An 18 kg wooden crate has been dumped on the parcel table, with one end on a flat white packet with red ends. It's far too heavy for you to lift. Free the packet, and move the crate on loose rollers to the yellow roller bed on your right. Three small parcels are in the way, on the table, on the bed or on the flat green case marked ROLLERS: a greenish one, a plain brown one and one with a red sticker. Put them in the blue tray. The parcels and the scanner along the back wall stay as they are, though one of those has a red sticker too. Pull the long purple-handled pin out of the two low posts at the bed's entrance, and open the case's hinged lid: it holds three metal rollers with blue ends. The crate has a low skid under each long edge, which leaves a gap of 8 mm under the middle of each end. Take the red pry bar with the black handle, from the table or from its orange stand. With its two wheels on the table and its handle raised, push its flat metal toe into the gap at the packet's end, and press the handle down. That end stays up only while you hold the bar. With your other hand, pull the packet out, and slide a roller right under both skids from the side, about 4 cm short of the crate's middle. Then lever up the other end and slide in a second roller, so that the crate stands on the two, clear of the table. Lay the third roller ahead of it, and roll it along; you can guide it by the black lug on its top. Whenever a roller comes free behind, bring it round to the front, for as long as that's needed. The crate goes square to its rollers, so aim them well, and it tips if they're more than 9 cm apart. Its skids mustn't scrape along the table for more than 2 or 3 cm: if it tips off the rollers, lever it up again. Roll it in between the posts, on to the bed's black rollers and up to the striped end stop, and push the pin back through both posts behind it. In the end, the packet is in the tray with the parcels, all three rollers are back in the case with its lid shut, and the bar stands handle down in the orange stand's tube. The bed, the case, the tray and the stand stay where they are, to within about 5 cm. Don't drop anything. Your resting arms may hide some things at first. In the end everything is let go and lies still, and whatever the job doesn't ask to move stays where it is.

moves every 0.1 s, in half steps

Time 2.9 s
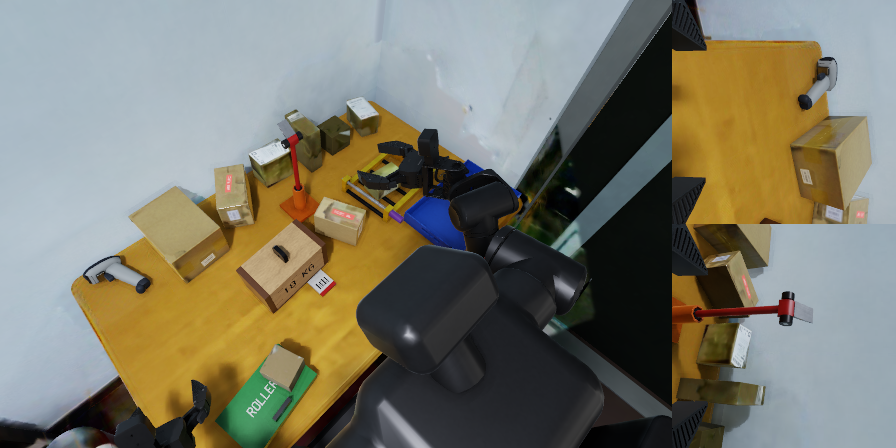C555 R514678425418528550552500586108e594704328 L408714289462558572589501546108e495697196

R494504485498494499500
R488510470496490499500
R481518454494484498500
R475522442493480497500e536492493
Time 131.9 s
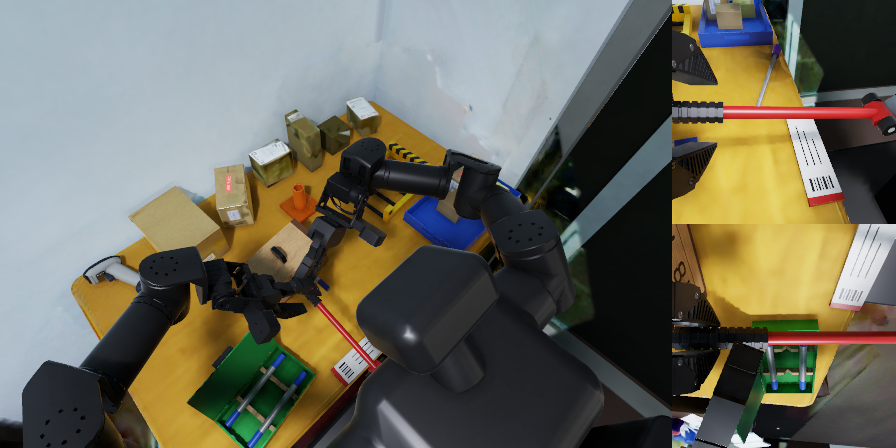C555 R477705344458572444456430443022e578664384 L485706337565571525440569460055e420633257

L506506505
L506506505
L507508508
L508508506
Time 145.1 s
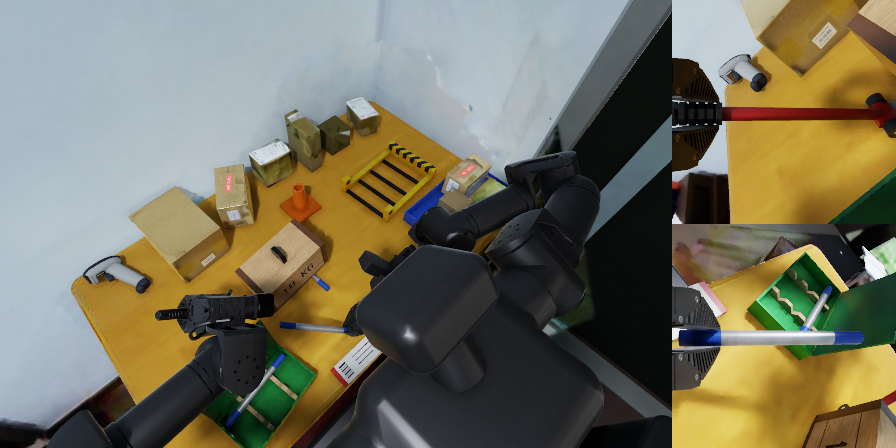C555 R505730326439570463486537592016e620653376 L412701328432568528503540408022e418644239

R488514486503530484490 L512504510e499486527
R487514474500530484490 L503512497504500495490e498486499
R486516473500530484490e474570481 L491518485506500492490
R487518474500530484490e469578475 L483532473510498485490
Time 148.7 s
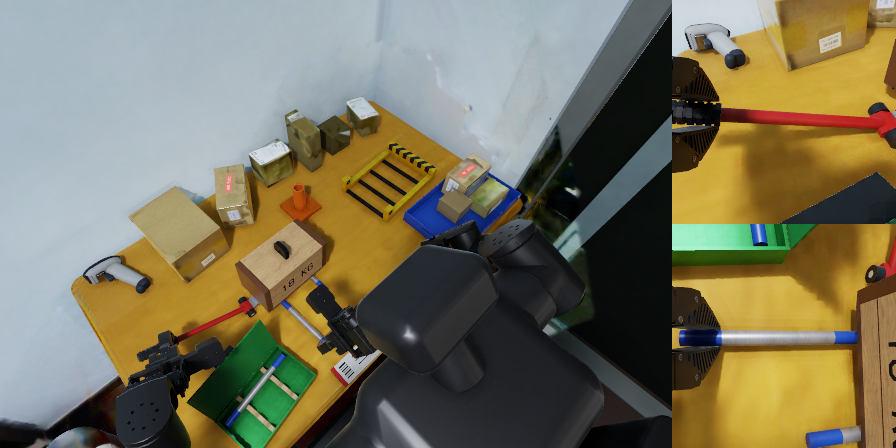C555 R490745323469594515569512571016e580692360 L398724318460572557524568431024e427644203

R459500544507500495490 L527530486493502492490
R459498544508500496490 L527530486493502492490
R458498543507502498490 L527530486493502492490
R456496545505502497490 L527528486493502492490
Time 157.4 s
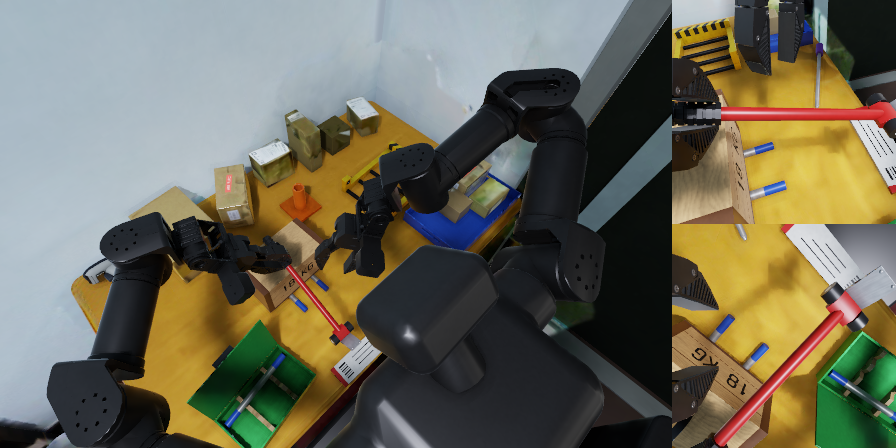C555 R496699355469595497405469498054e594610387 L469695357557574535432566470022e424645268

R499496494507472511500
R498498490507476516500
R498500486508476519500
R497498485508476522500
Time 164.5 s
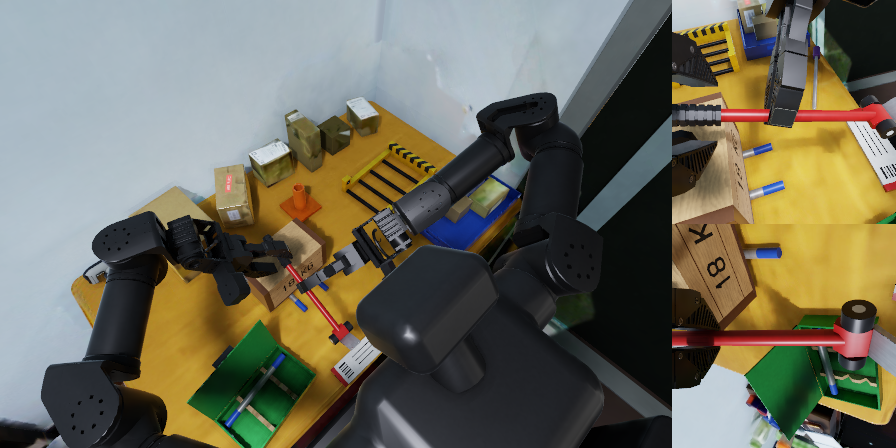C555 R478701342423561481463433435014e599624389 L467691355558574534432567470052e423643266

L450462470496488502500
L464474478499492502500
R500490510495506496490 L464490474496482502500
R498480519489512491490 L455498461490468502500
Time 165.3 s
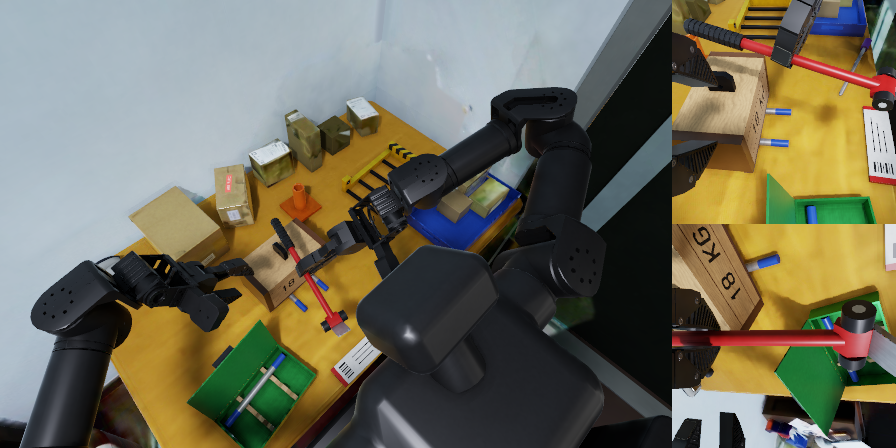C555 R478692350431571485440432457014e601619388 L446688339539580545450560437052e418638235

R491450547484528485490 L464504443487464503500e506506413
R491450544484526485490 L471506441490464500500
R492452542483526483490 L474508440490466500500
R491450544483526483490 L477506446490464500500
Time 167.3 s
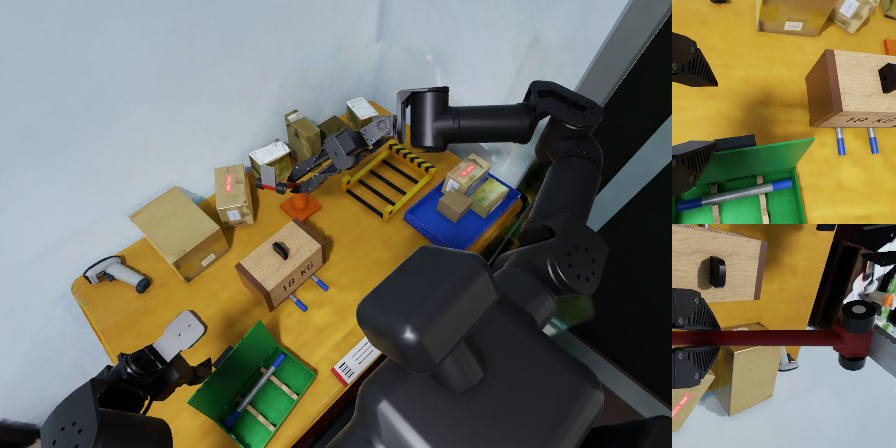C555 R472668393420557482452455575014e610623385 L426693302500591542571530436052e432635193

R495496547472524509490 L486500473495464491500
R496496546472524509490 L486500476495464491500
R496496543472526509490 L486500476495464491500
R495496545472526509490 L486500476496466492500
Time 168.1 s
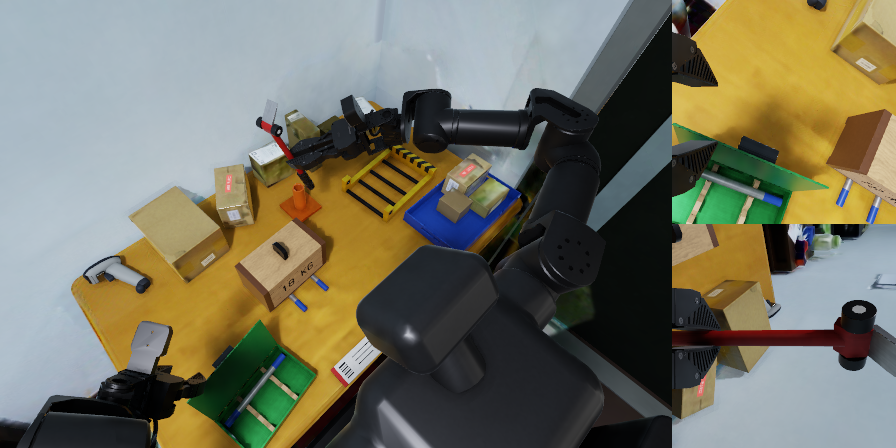C555 R469666413408539495488484598014e611628385 L421694291493593537597514482052e433633192

R497526552482522513490 L477498474506462492500
R496532553485522516490 L479500472506462492500
R497548554487522516490 L481502472508462491500e527484470
R498554550490518515490 L482502475505464491500e528480469
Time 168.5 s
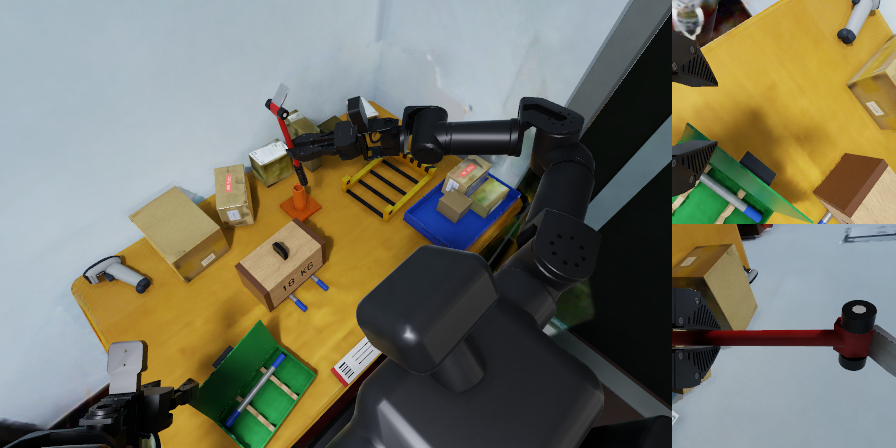C555 R468669425404526508506492599014e609632386 L418694286488591539599508510052e438632186

R499544530494510508490 L488504480501478496500
R498540524493510505490 L491504485502484494500
R496528527494510508490 L494502485503482493500
R500534526495508506490 L491502485504480495500
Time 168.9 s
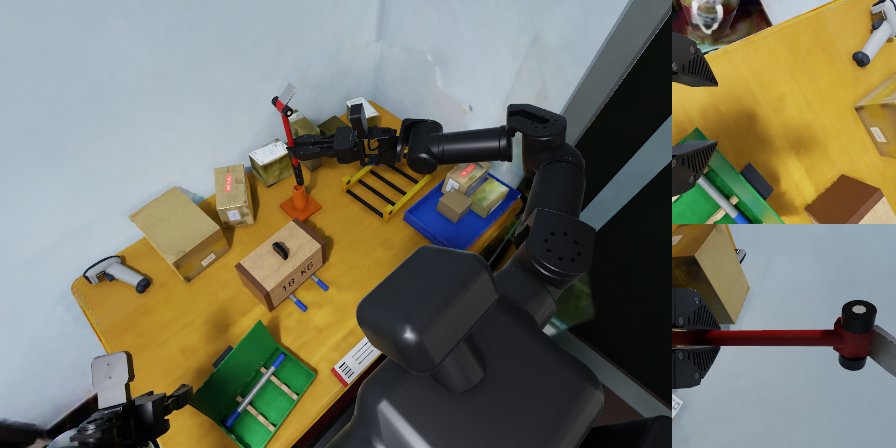C555 R467674431403519514514496599014e605635387 L416695283486591539597504524052e441630183

R501532521496508505490 L494502488503484497500
R501526511497506503490 L498504490501490496500
R499522507496504502490 L498504493501492496500
R500520510496504502490 L497502495500492497500
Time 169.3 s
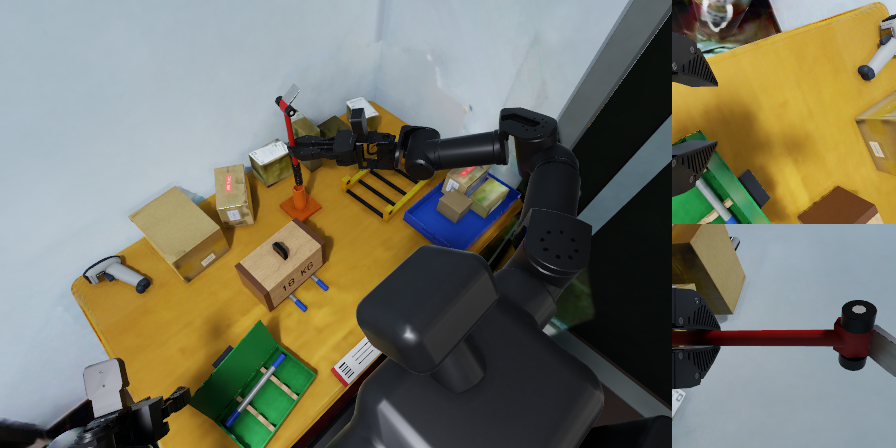C555 R467676434403516518518498598014e603637388 L415695282485591539595502532052e443630181

R500518510497504503490 L498502493501492498500
R501518508 L497500495501492498500
R501520508497502500490 L501502493500494497500
R501518508497504503490 L499502494503494497500
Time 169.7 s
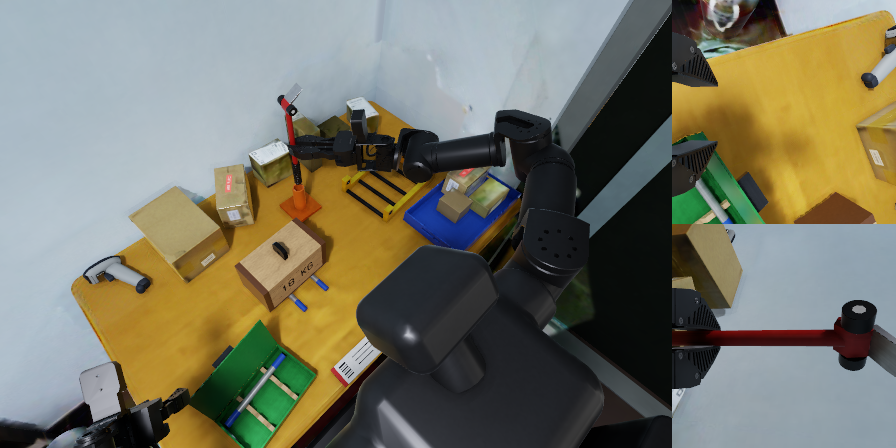C555 R467677437403514521521499598014e602638388 L415695281484591539593501536052e444629180

R499516504 L497500495501494498500
R500516500
R501510498
R500508497
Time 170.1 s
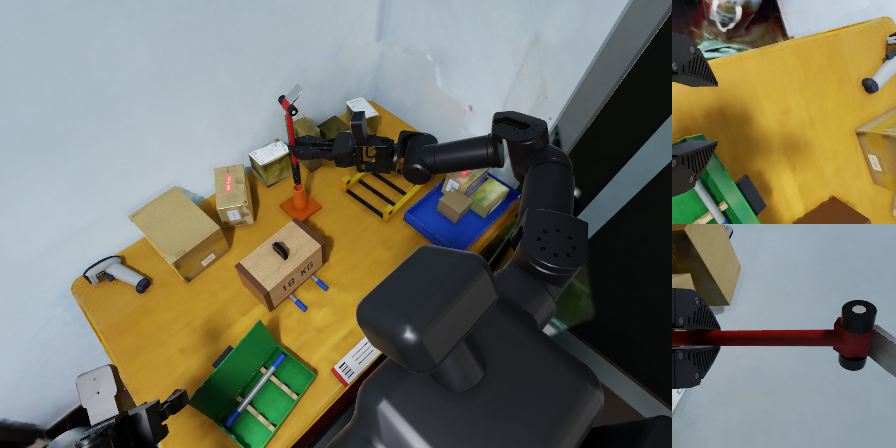C555 R467678437403513522522500598014e601639388 L414695280483591539592501538052e445629180

R500508497
R501508496
R501508496
R500508497
R501508498
R501510498
R501510498
R501508498
R501508498
R501508498
R501508498
R501508498
R501508498
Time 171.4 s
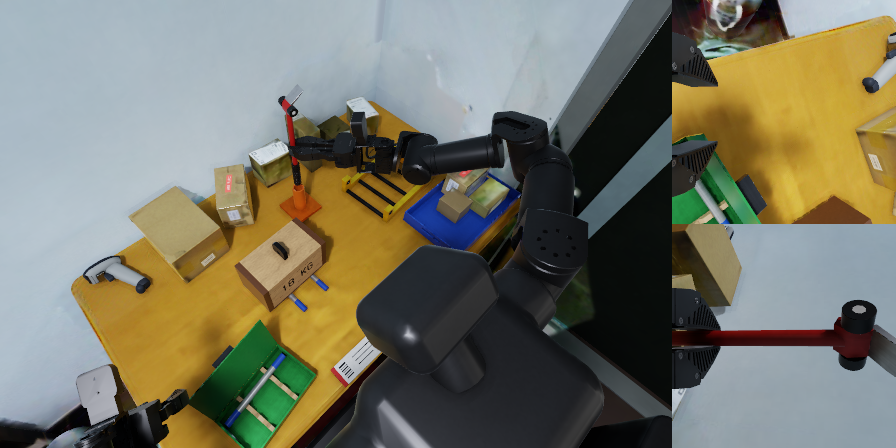C555 R467679437403514521522500598014e601639388 L415695280484591539592501538052e445629180

R501506498
hold
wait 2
R498506499
R500510500
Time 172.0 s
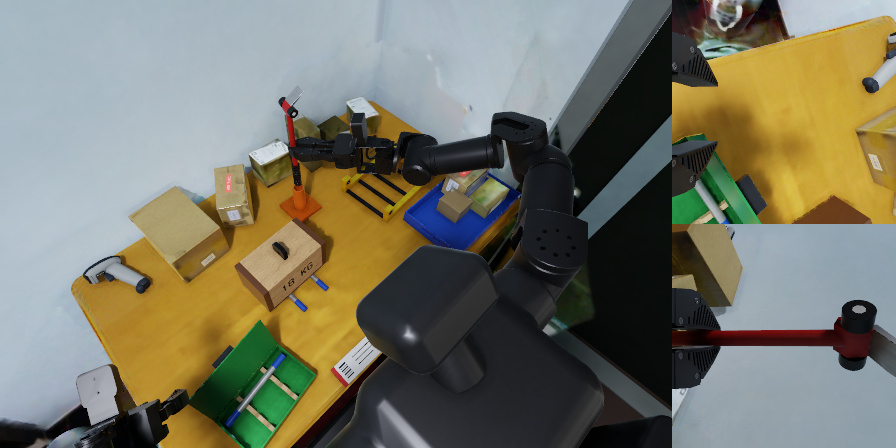C555 R467680437403514521522500598014e601639388 L415695280484591539592501538052e445629180

R500516500
R500522500
R498524499
R500524500
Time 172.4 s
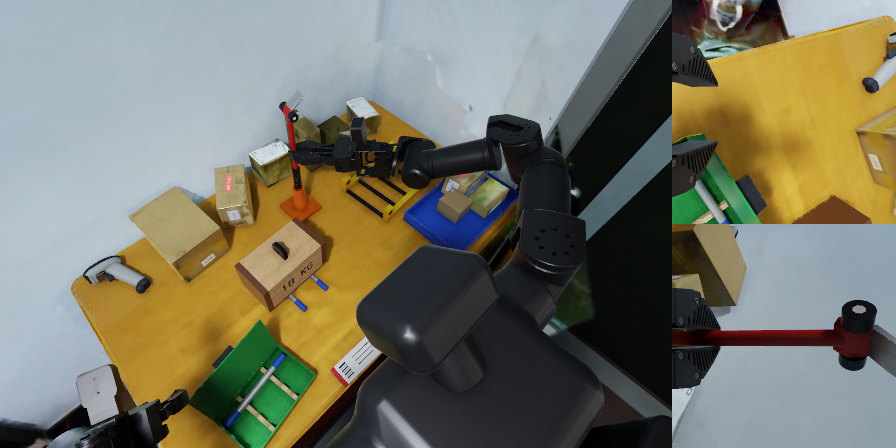C555 R467684437403513521522500598014e599641389 L415695280484591539592501538052e445629180

R500528500
R500534500
R500546497
R501554498
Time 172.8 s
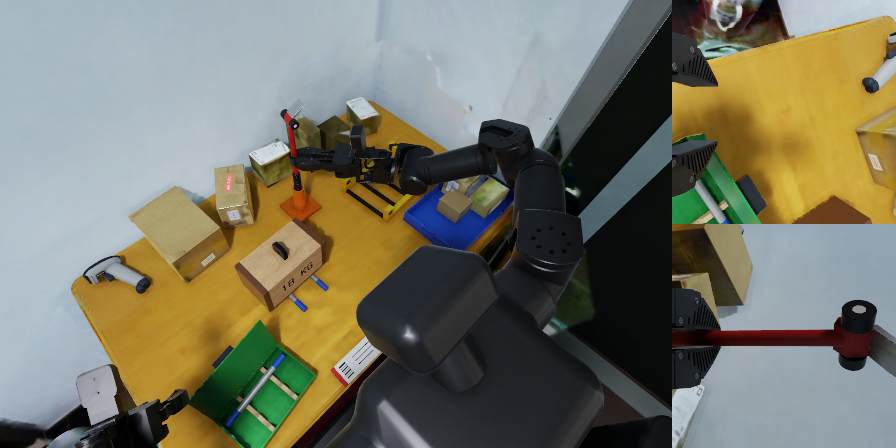C555 R467690437403513521522500598014e596644389 L415695280484591539592501538052e445629180

R501556498
R501552498
R501538498
R500532500
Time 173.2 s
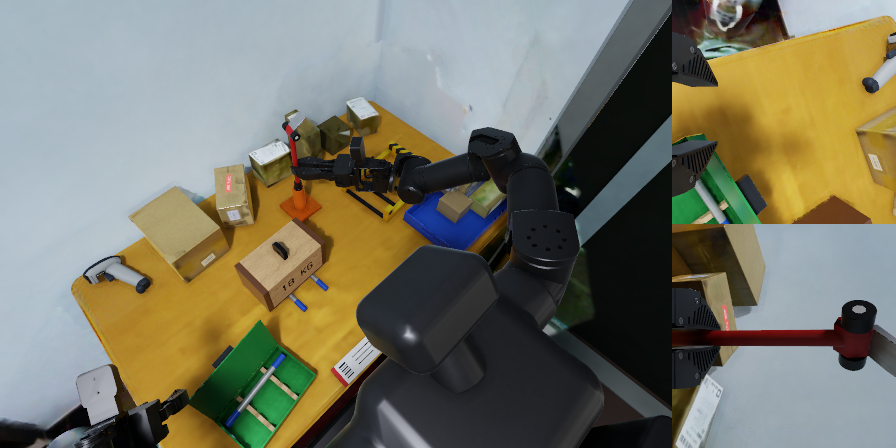C555 R467699437403514521521500598014e593649389 L415695280484591539592501538052e445629180

R500526500
R500522500e498520496
R500518500e501518496
R499510502
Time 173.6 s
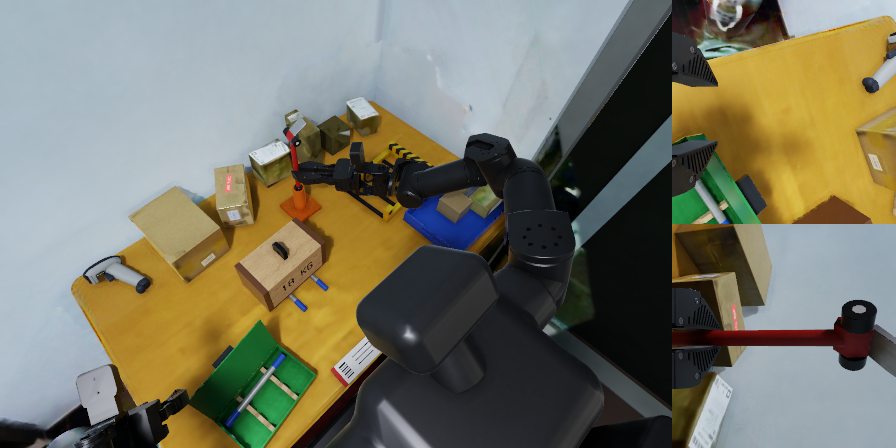C555 R467704437403514521521500598014e592652388 L415695280484591539592501538052e445629180

R499510502
R499510502
R499510502
R499504502
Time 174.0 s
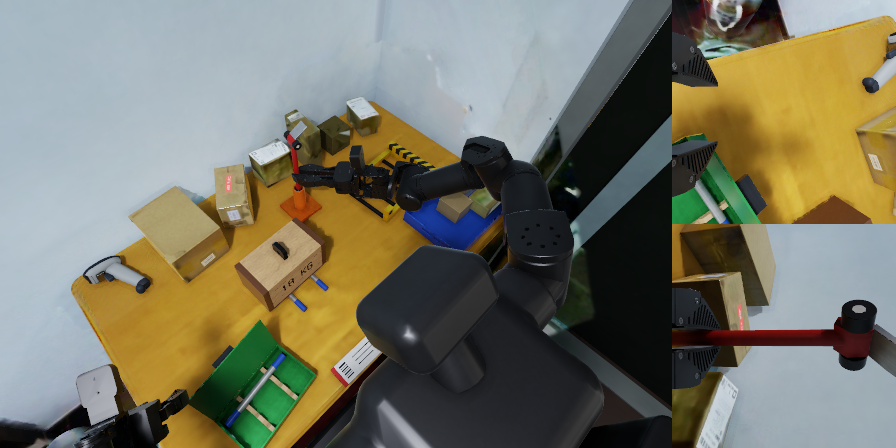C555 R467706437403514521521500598014e591653388 L415695280484591539592501538052e445629180

hold
hold
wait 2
R499498502500502500540
R499498502500502500540
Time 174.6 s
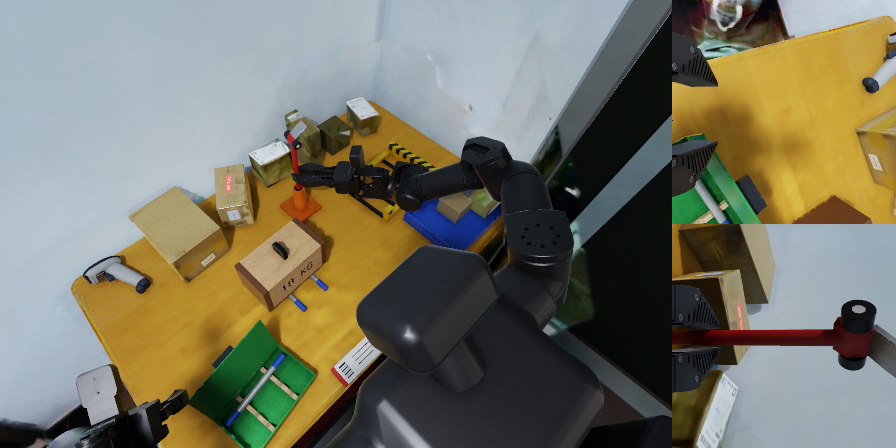C555 R467706437403514522522500597028e591654388 L415695280484591539592501538052e445629180

R500498497500500500535
R500498500500500500517
R500498500500500500506
hold
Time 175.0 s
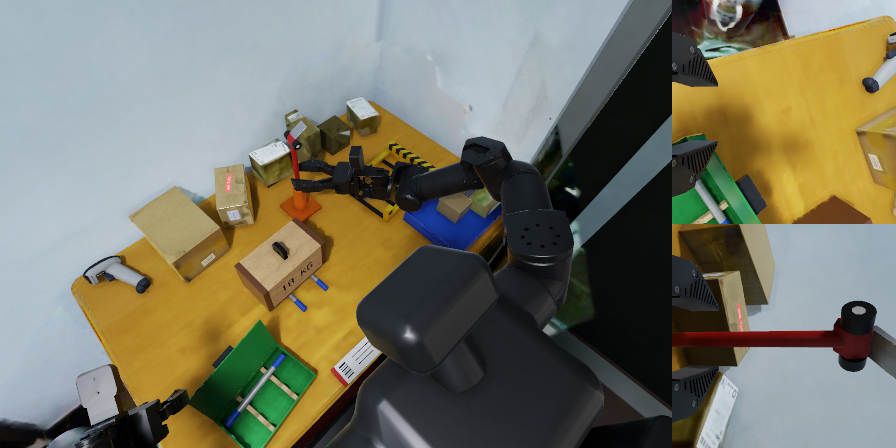C555 R467706437403514522522500598053e591653388 L415695280484591539592501538052e445629180

hold
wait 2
R517496498
R531496494
R550496492
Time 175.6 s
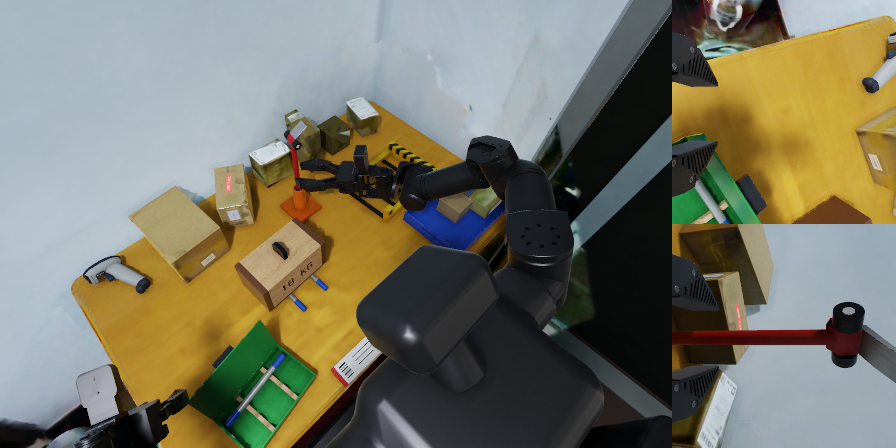C555 R471704436403513522522500598054e595652387 L415695280484591539592501538052e445629180

R561498485
R558500475501498496473
R546500462501498493473
R524500445502498488479
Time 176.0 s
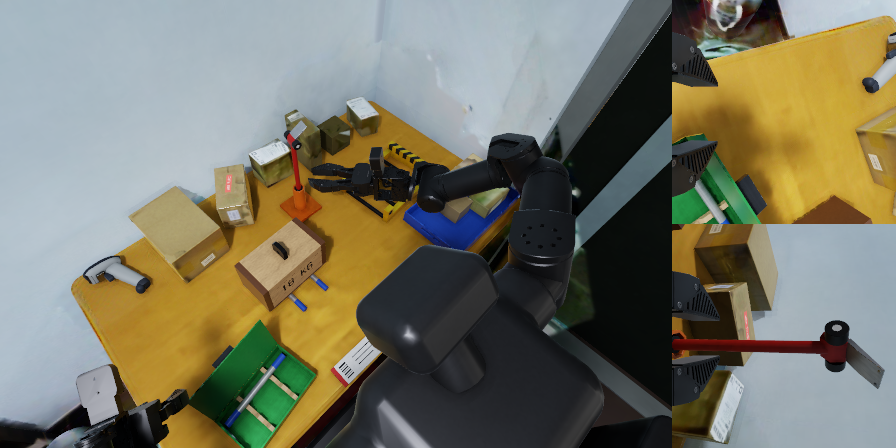C555 R481703431404516522522498598032e605648386 L415695280484591539592501538052e445629180

R505502430503496484492
R497498423503494484500
R499496425503494484500
R499498425504494483500
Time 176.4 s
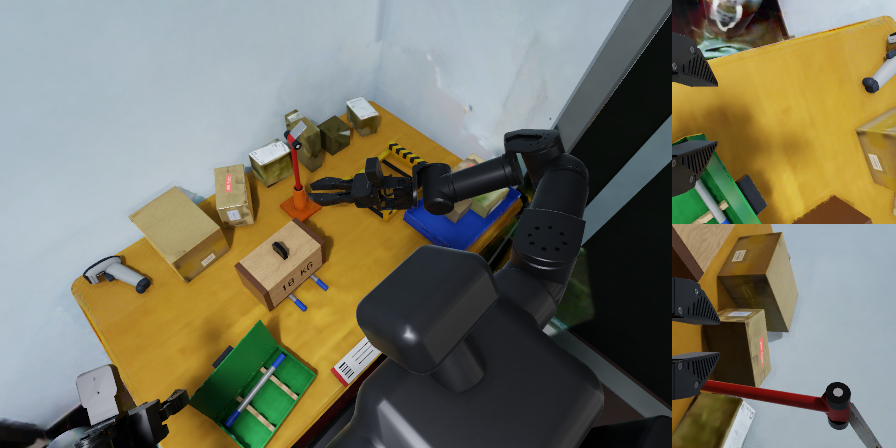C555 R480703416406528519518493598027e612642384 L415695280484591539592501538052e445629180

R496498425504494485500
R496496425504494485500
R499500422504494483500
R497496423503494484500
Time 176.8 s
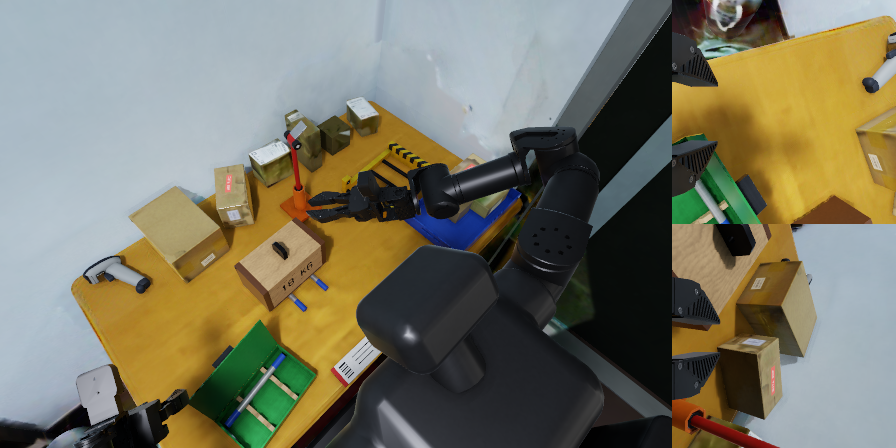C555 R480704401409539517513488598027e615639382 L415695280484591539592501538052e445629180

R495494424504492485500e509498495
R492494427507488485500e503500500
R493500425508484483500
R492504427509480482500
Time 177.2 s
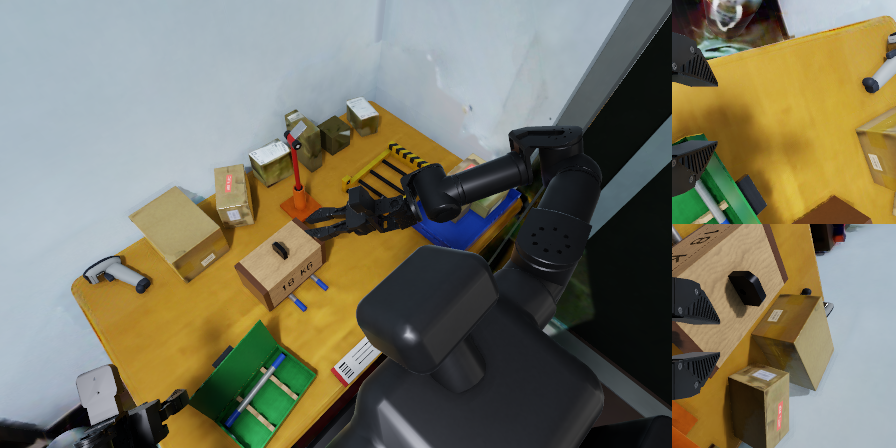C555 R479705386414550511502482598027e615639383 L415695280484591539592501538052e445629180

R486500427511476483500
R485502429512472482500
R485506429513470480500
R484504431515468481500
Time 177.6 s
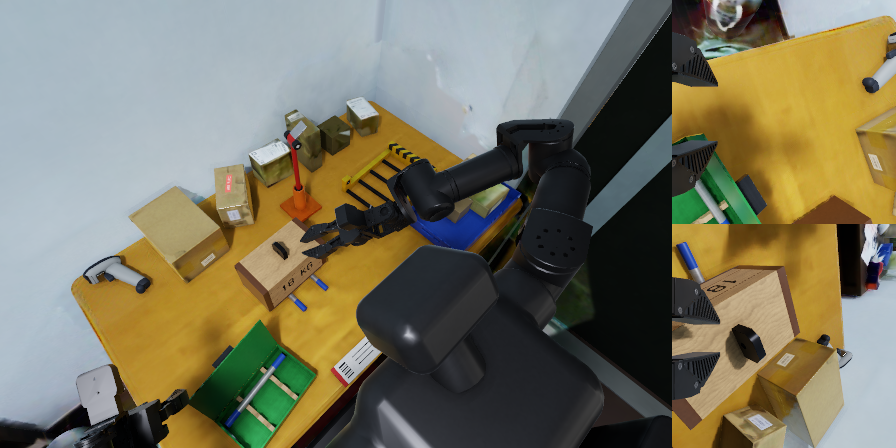C555 R478707371422562499479475594027e608637386 L415695280484591539592501538052e445629180

R485504429515468481500
R487506430513470480500
R486506427512468482500e434500519
R485506429512468482500e428502516
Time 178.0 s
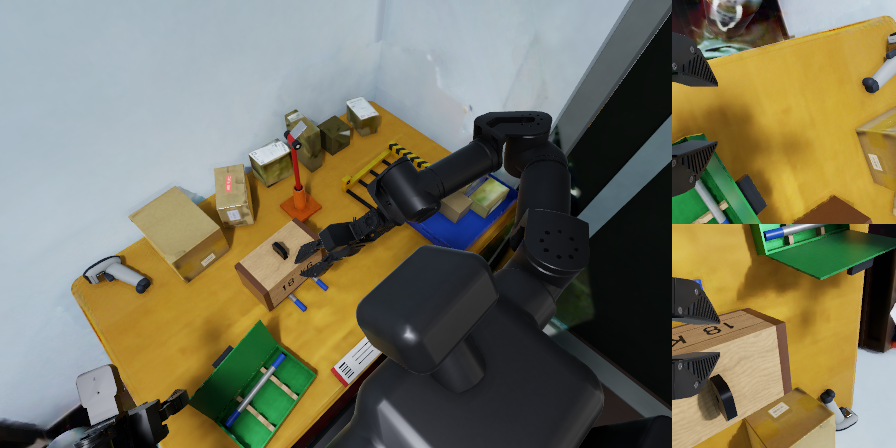C555 R476709357433574490455471584027e595635390 L415695280484591539592501538052e445629180

R485512429512472482500
R485516429511474483500
R484516433511478486500
R483520435509482489500
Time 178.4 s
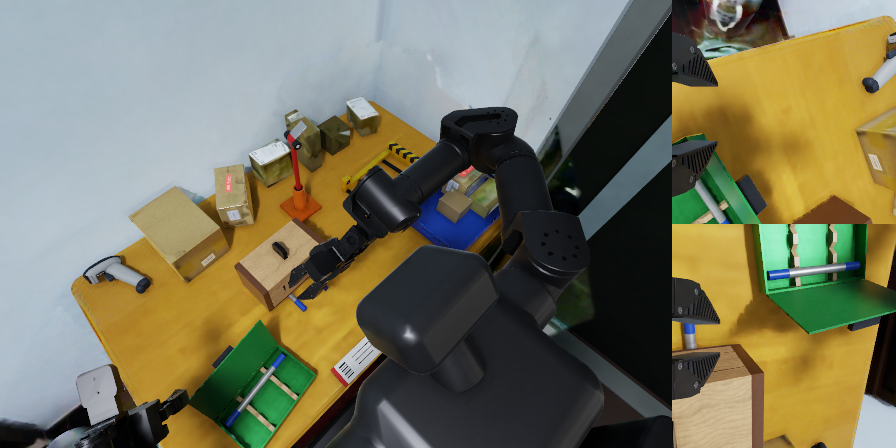C555 R473713343445582486438471573027e578635392 L415695280484591539592501538052e445629180

R481524434508484491500
R482530437506490492500
R481534434505492491500e419532483
R484536433505492491500e421538477
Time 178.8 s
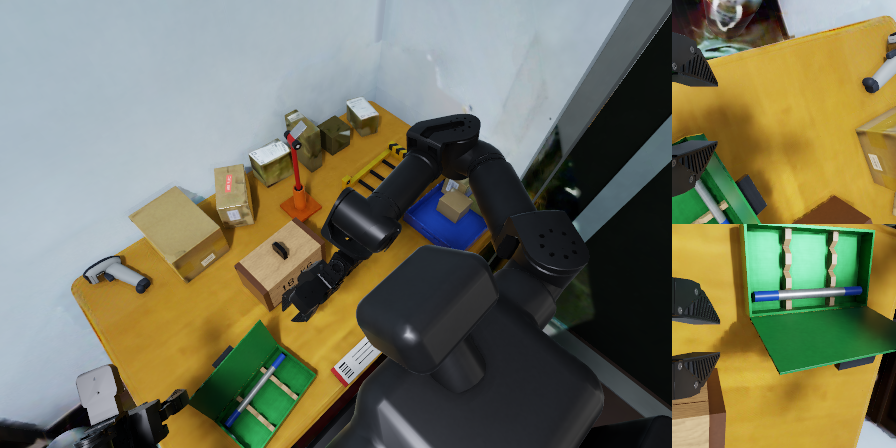C555 R470719331451586487431471566027e561638389 L415695280484591539592501538052e445629180

R481534431502492494500
R484536431503492493500
R486534437503492493500
R491522457501494496500
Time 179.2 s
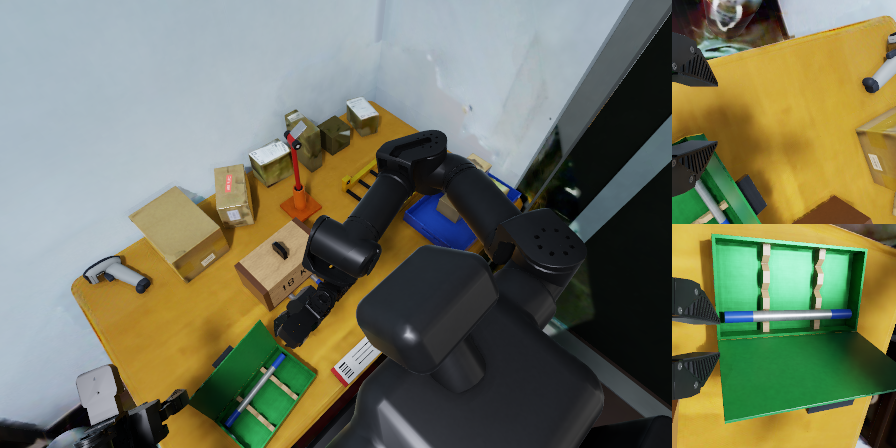C555 R466724319455588486427472562027e546643383 L415695280484591539592501538052e445629180

R494520469501496496500
R494522469502496494500
R496522466504496495500
R499522473e474524479
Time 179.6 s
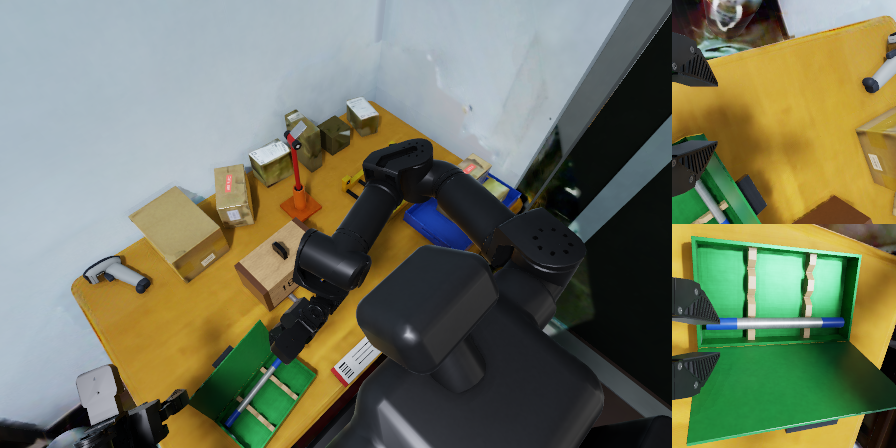C555 R464727313457589487425472560027e540645379 L415695280484591539592501538052e445629180

R502518481501498496500e486522486
R498510483
R494506485501498498500
R497510485
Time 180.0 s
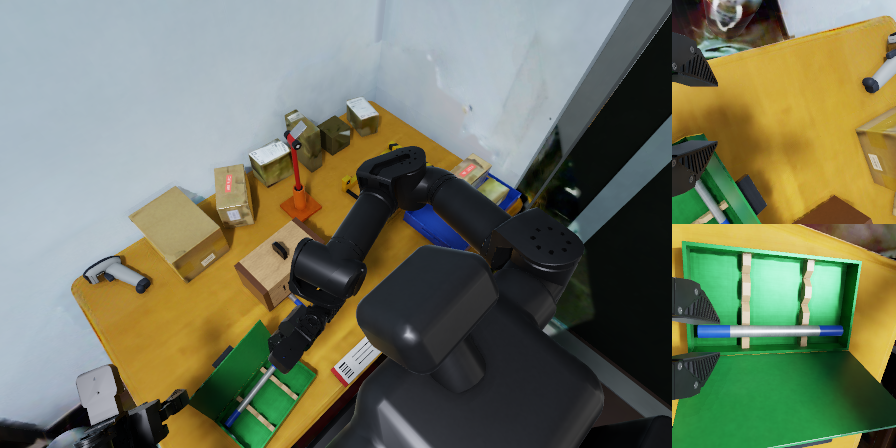C555 R463729310459590487424473559027e537648377 L415695280484591539592501538052e445629180

R498510486
R501512486500498497500
R501512486
R503510493
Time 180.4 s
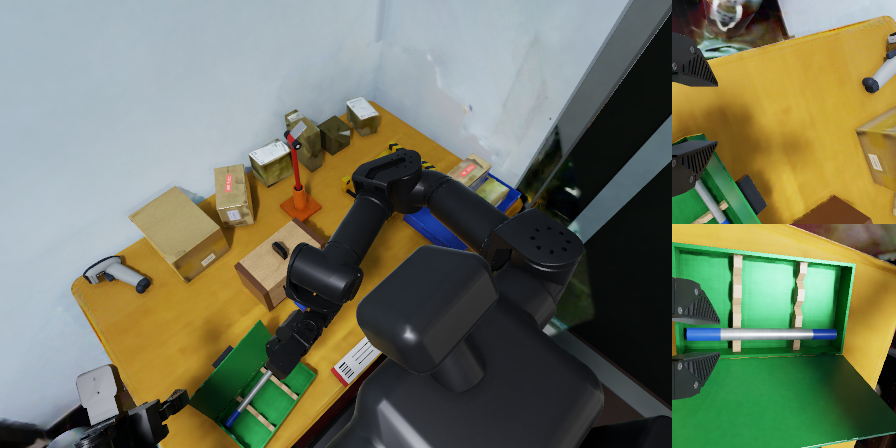C555 R462730308459590487423474558027e535648375 L415695280484591539592501538052e445629180

R505510497
R506508499
R506508499
R506508499
R506508499
R506508499
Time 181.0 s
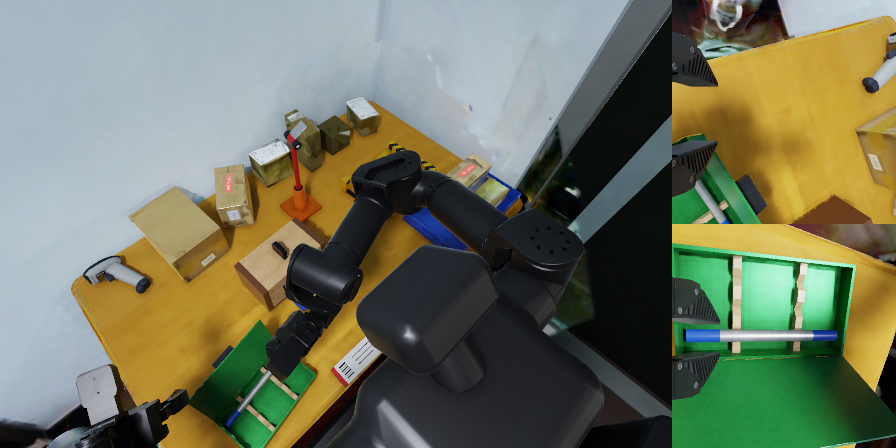C555 R463730308459590487423474558027e535649375 L415695280484591539592501538052e445629180

R504506501
hold
hold
hold
R499514502
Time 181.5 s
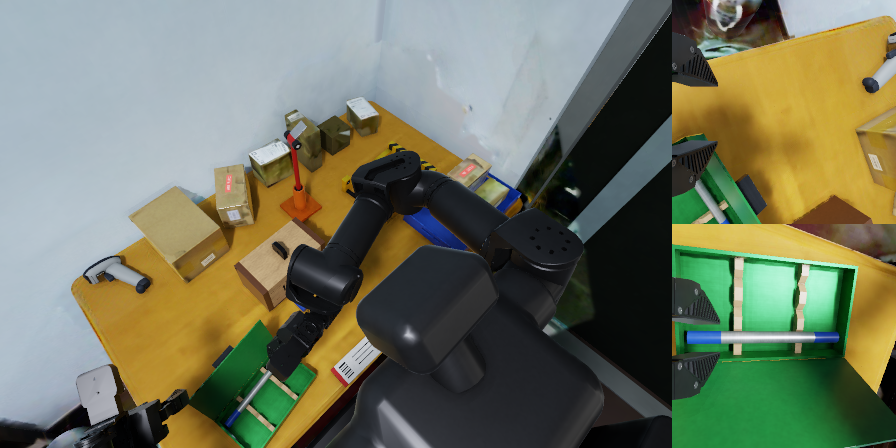C555 R463731308460590487423474558027e535649375 L415695280484591539592501538052e445629180

R495528503
R496536505
R496534505
R497526503
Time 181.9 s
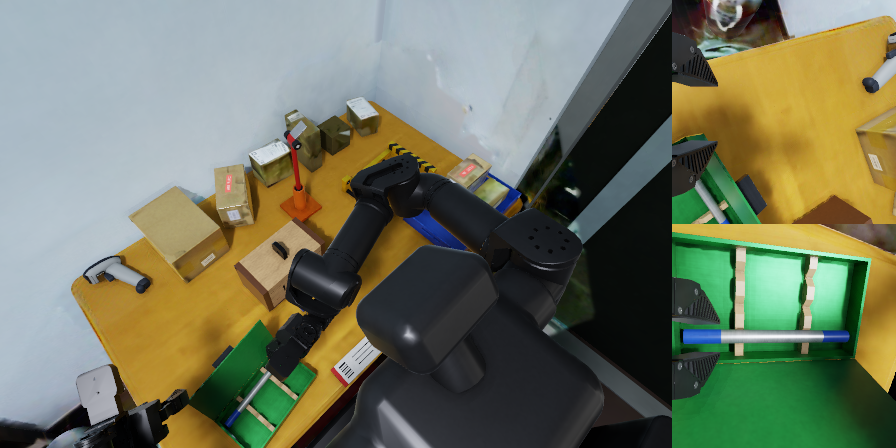C555 R462737309460591487423474558027e535651375 L415695280484591539592501538052e445629180

R499522502
R497518500e502518494
R499516502e502520494
R497512500
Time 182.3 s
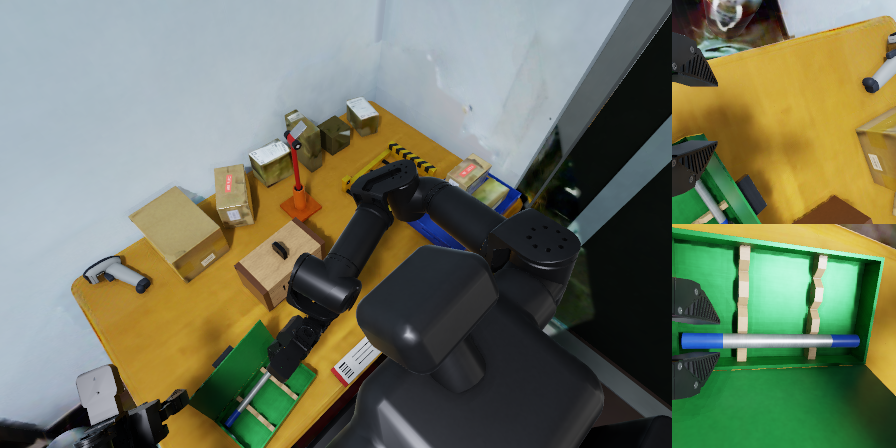C555 R462741309460591487422474557027e536654374 L415695280484591539592501538052e445629180

R493508502
R493510502
R499510502
R499504502501500498473
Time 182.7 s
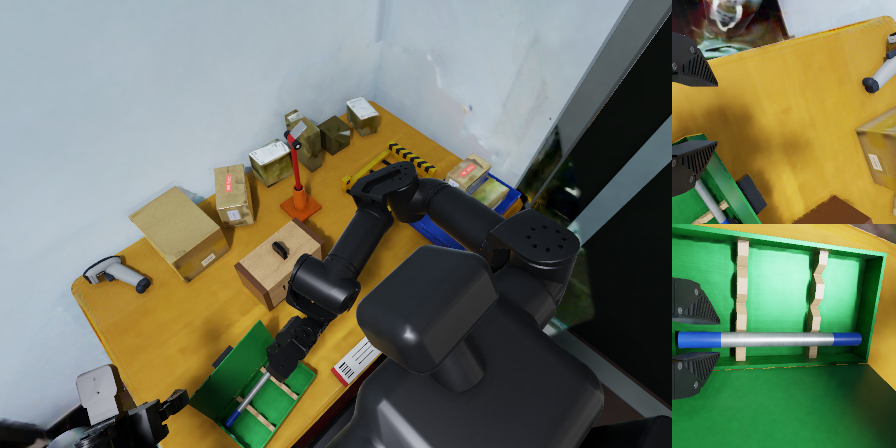C555 R461743309460591487422474558022e536655374 L415695280484591539592501538052e445629180

R497500503501500498473
R498500499500500500482
R500500500500500500485
R500500500500500500485
R500500500500500500485
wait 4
R503484497
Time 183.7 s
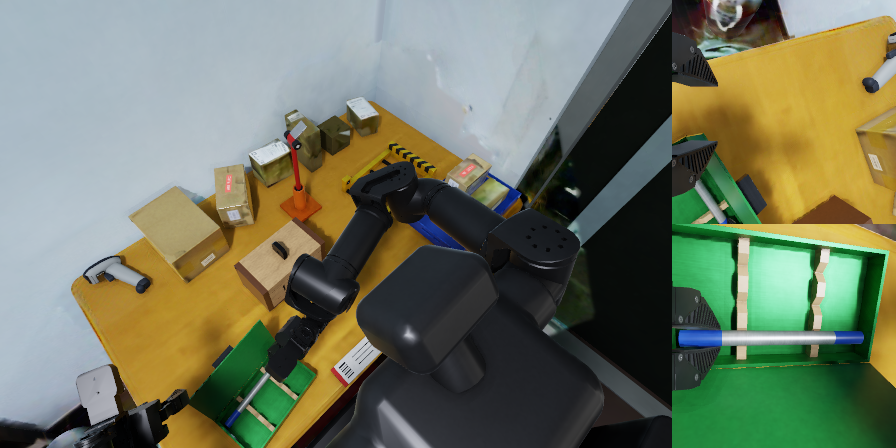C555 R461743310461591487422474558016e536654374 L415695280484591539592501538052e445629180

R507470495
R518450497500502500490
R523436503500506500490
R531448522498512499490
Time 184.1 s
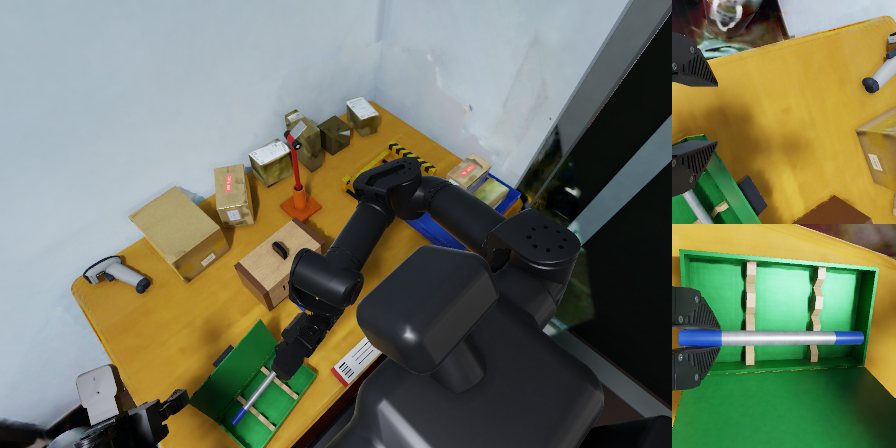C555 R467735310463592489424476560016e537653375 L415695280484591539592501538052e445629180

R540468537498514499490
R549480542498516496490
R551480539498516493490
R547480540498516496490
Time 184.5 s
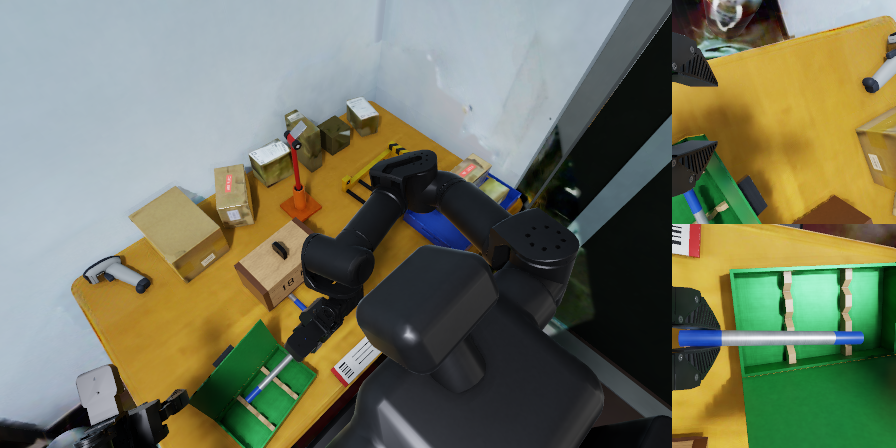C555 R478732319466594493430480568016e546653381 L415695280484591539592501538052e445629180

R546482542498516496490
R551484541498518496490e547472530
R550484540498520499490e551468529
R556492542498520499490
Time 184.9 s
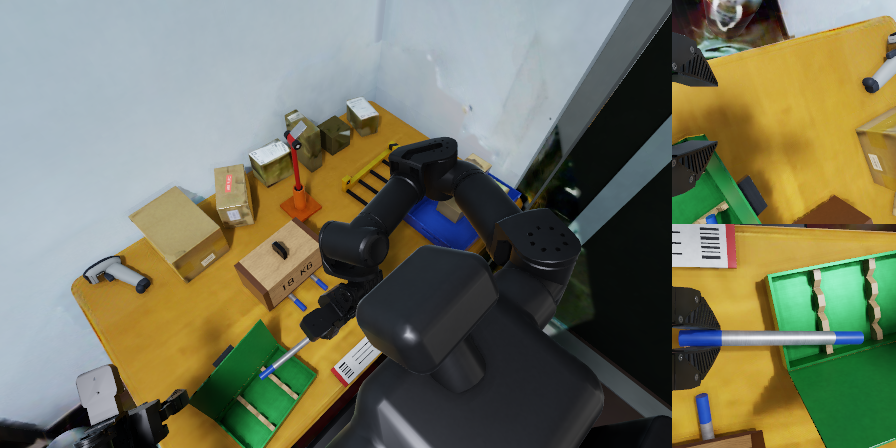C555 R489729327468595496439483578016e557649386 L415695280484591539592501538052e445629180

R560498538497520497490
R562500535494520498490
R565504531492522501490
R563504530493524502490
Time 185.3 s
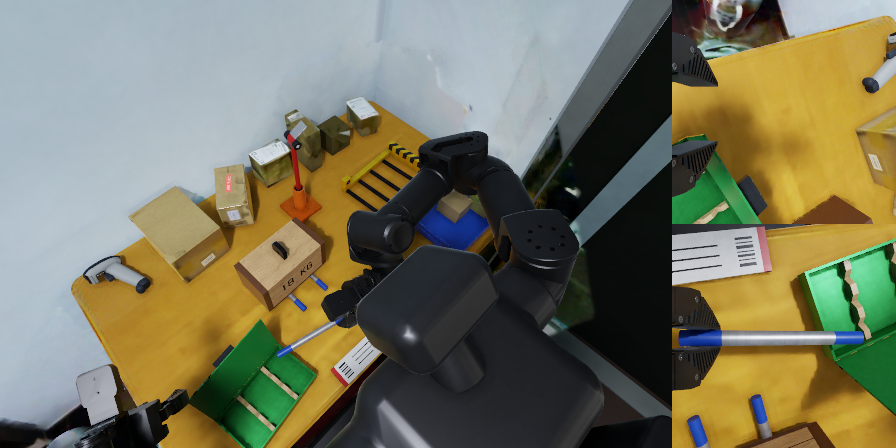C555 R502730334468595497452487587016e575649389 L415695280484591539592501538052e445629180

R561504529493524502490
R561502529492524504490
R562502532492526504490
R559502532493526502490
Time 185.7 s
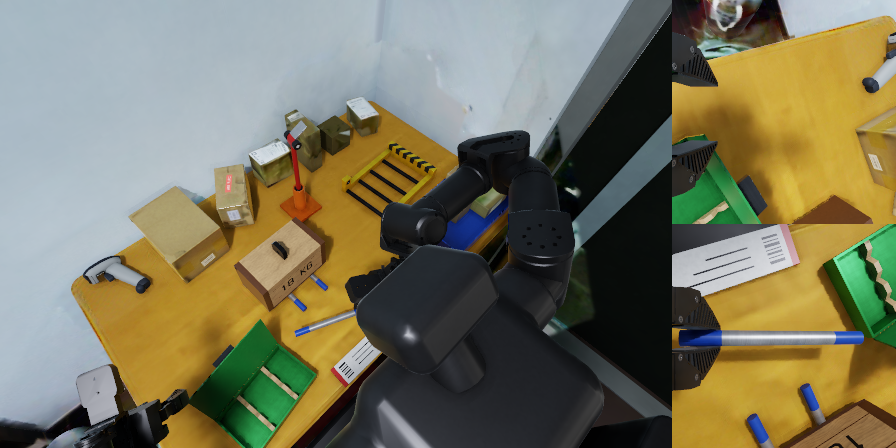C555 R515731340466594497468492594016e596647388 L415695280484591539592501538052e445629180

R556502532493526502490
R547502530496528502490
R543502529499530502490
R535504523500532500490
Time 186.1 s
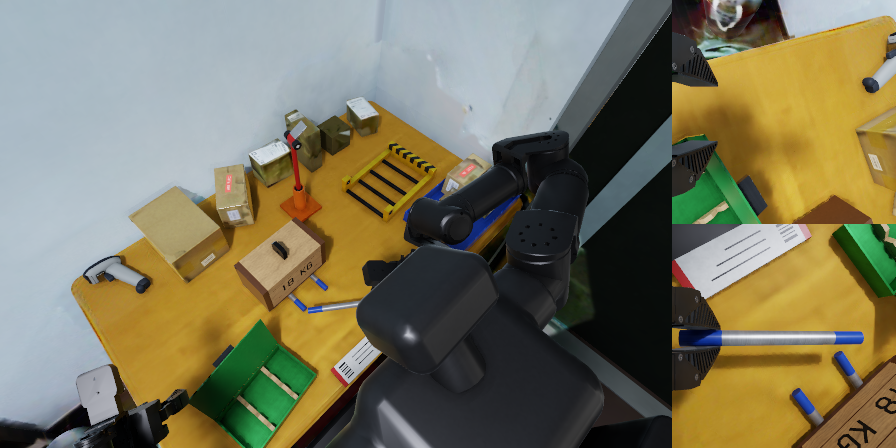C555 R525732346465593502489493599016e612644383 L415695280484591539592501538052e445629180

R532508521501534498490
R523506516501536498490
R519506515503538497490
R517506514504536495490
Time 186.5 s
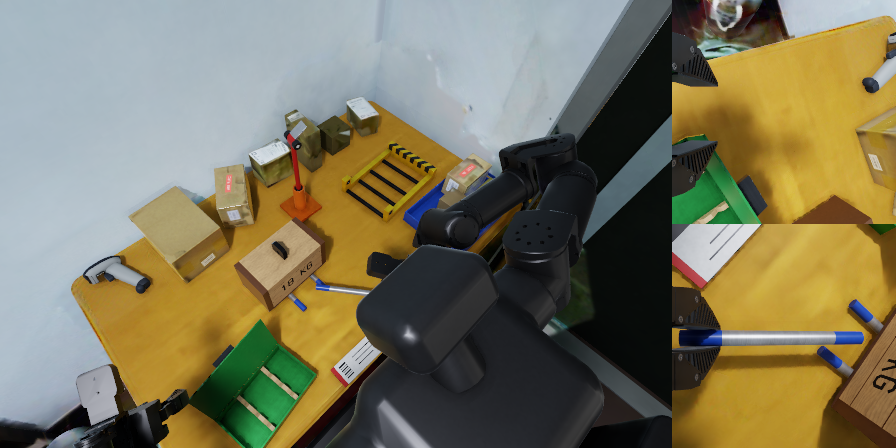C555 R529733351468594515517490598016e616644381 L415695280484591539592501538052e445629180

R516508513504536495490
R514508514504536498490e499526494
R514508514504536498490e501528493
R512504514504538498490
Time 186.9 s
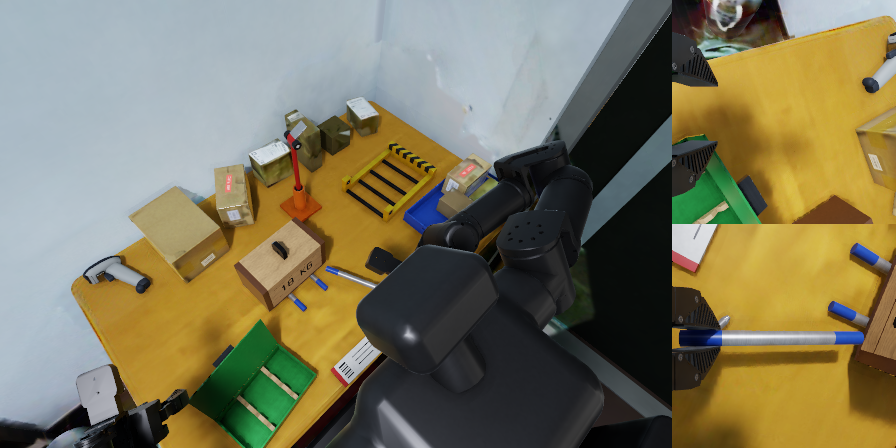C555 R533734355476594526543486589016e615649381 L415695280484591539592501538052e445629180

R510504516504538498490
R508504519503534500490
R506506518501532498490
R499508527500526500490
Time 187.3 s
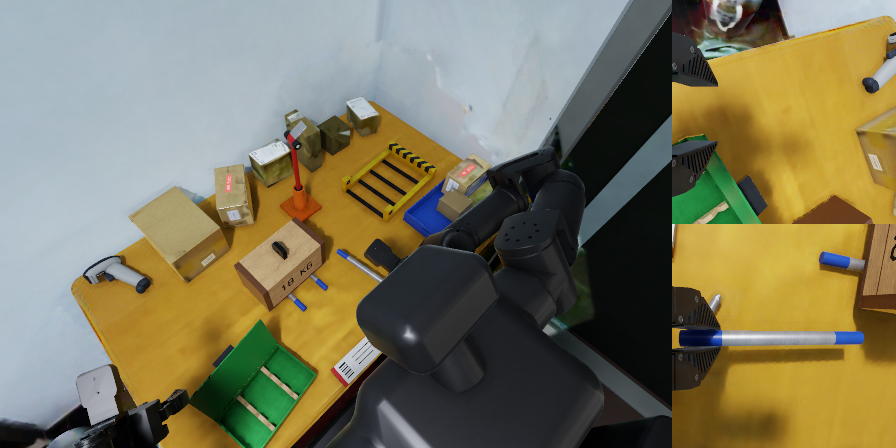C555 R534735359485593533564484576016e613652381 L415695280484591539592501538052e445629180

R488508531499520502490
R476504545499514504490
R463500552499508507490
R456498565498504509490
